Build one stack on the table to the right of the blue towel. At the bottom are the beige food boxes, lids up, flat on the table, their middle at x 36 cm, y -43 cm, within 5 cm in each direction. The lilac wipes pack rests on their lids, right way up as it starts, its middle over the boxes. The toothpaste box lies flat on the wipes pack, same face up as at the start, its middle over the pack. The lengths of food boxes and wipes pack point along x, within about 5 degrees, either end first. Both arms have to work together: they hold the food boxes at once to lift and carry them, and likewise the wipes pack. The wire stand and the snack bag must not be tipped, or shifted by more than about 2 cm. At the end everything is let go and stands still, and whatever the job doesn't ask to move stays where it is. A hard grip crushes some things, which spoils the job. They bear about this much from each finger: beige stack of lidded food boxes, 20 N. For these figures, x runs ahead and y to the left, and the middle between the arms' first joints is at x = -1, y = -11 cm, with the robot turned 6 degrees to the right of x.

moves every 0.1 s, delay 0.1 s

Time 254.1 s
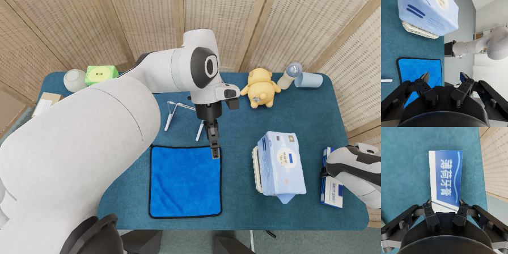C569 R639707277500600500596500472061e583560221 L517654290516567428499427432085e454562242

R499456498
R499462498
R499476499
R499485499
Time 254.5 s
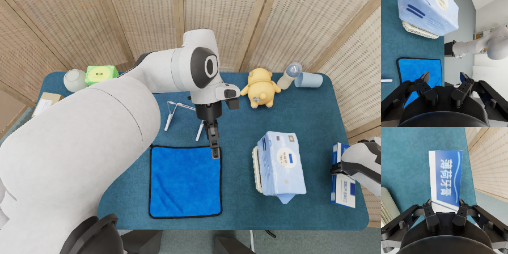C569 R639692277500600500596500472061e578555213 L517654290516567428499427432085e454562242

R500494498
R500497498
R500497499
R500497500
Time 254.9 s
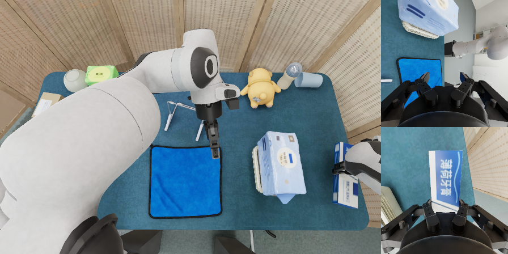C569 R639691277500600500596500472061e577554212 L517654290516567428499427432085e454562242

R500497500
R500497499
R499498499
hold
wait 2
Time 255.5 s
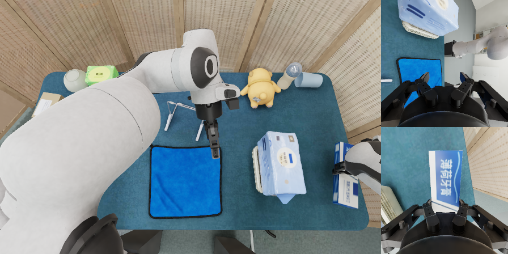C569 R638691277500600500596500472061e576553211 L517654290516567428499427432085e454562242

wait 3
R497497500
R495494500
R487485501500498500490
R481480501500496500490
R476475501500496500490
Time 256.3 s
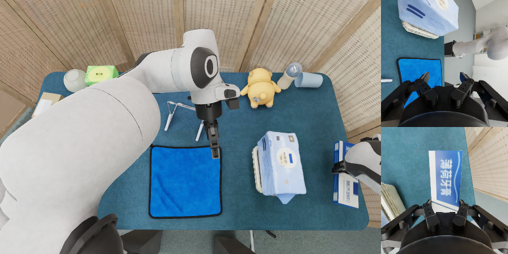C569 R634685277500600500597500475061e573551207 L517654290516567428499427432085e454562242

R475475500499496500490
R476475500499496500490
R476475501500497500490
R476475501500496501490
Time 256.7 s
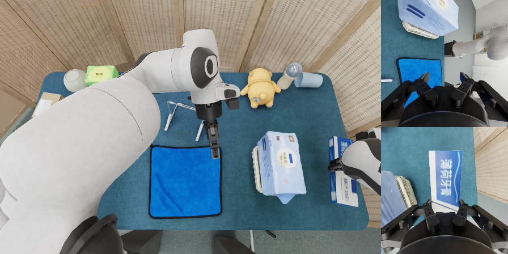C569 R624675278500600500598500480061e566548198 L517654290516567428499427432085e454562242

R476475500500496501490
R476474501500496500490
R475475501500496500490
R474476501499496500490
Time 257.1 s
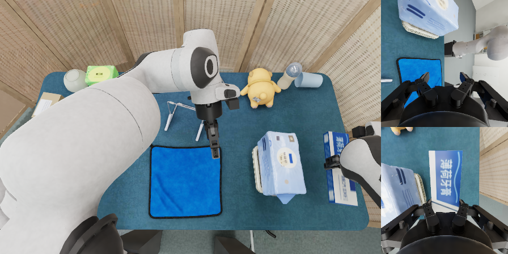C569 R614664279500600500599500487061e560546188 L517654290516567428499427432085e454562242

R476476501499496500490
R474479501500496500490
R470482501500497500490
R466491502500498500490
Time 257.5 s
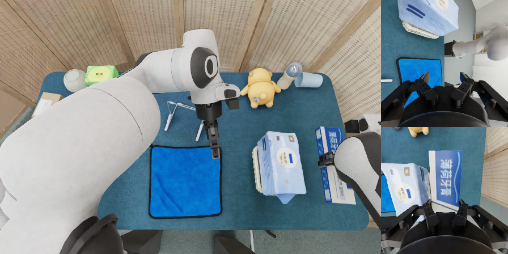C569 R603655280500600500600500493061e555545181 L517654290516567428499427432085e454562242

R465496503500498500490
R465499502500498501490
R465499502500498501490
R465499502500498500490
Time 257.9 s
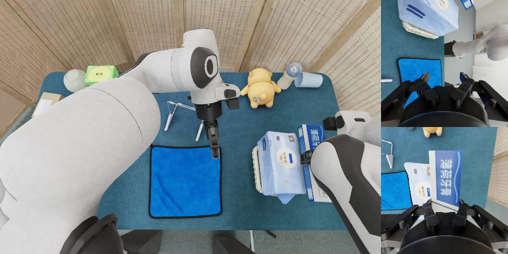C569 R588654281500600500600500496061e552546176 L517654290516567428499427432085e454562242

R468500502
R479501501500499500490
R485502501
R486504501500499501490
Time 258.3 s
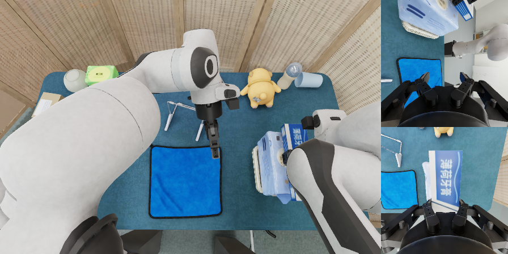C569 R578654281500600500600500498061e551546174 L517654290516567428499427432085e454562242

R485504502
R491506502
R498508501
R498510501
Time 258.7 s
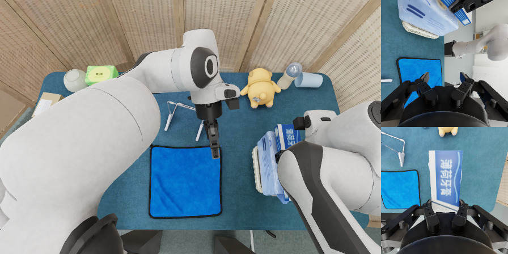C569 R574656281500600500600500499061e551546174 L517654290516567428499427432085e454562242

R498508502
R498506502
R499507501
R499509501
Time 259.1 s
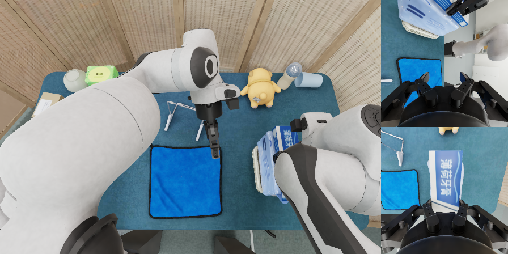C569 R574659281500600500600500499061e551546175 L517654290516567428499427432085e454562242

R499507501
R499504501
R499504501
R499503501
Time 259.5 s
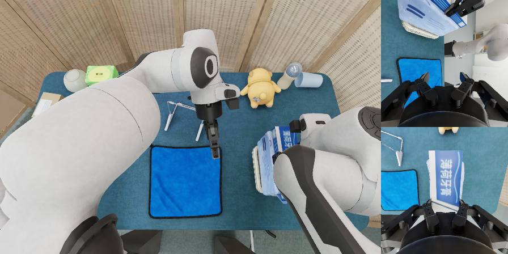C569 R574660282500600500600500499061e551546176 L517654290516567428499427432085e454562242

R499503501
R499503501
R499503501
R499503501
R499503500
R499503500500500500524
R499503500500500500524
R499502500500500500524
R499500501500500500518
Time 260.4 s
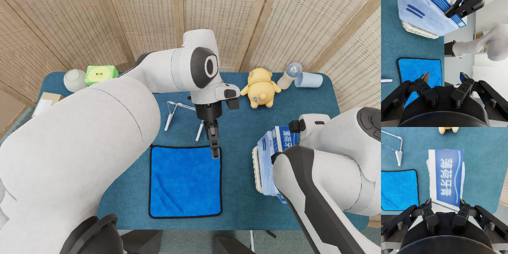C569 R574661282500600500600500499076e551546176 L517654290516567428499427432085e454562242

R500491501500500500509
R500485500
R500470499
R500460498
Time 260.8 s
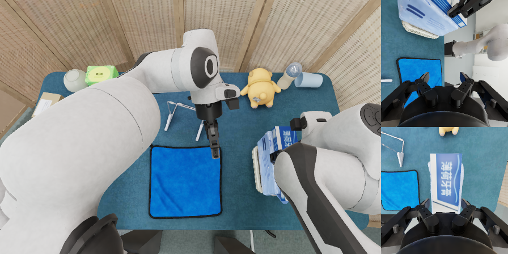C569 R574655282500600500600500499085e550546174 L517654290516567428499427432085e454562242

R500460498
R500468498
R500486499
R500496499
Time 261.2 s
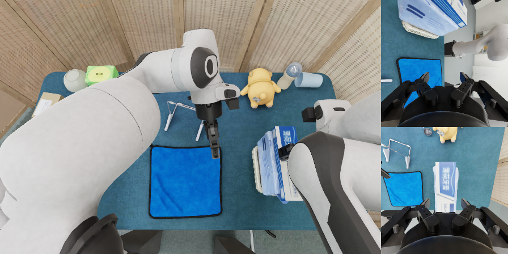C569 R574641282500600500600500498085e549547169 L517654290516567428499427432085e454562242

hold
hold
hold
hold
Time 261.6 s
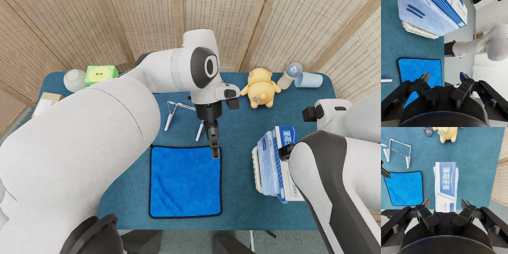C569 R574642282500600500600500499085e549547169 L517654290516567428499427432085e454562242

hold
hold
hold
hold
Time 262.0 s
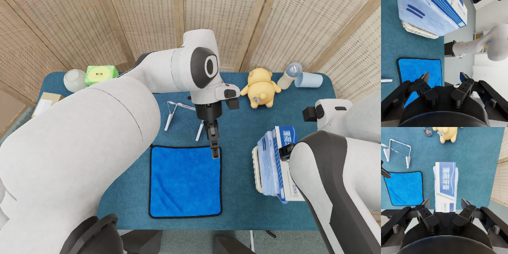C569 R574642282500600500600500499085e549547169 L517654290516567428499427432085e454562242

hold
hold
hold
hold
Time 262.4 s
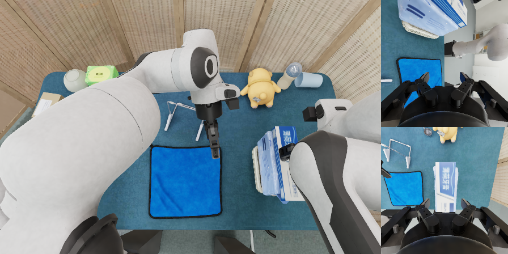C569 R574642282500600500600500499085e549547168 L517654290516567428499427432085e454562242

hold
hold
hold
hold
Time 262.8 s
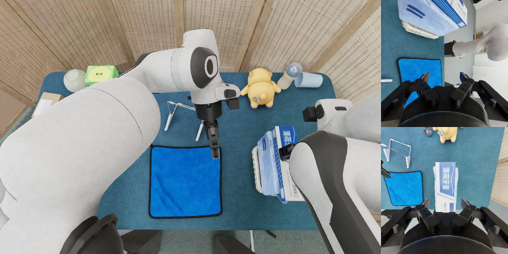C569 R574642282500600500600500499085e549547168 L517654290516567428499427432085e454562242

done
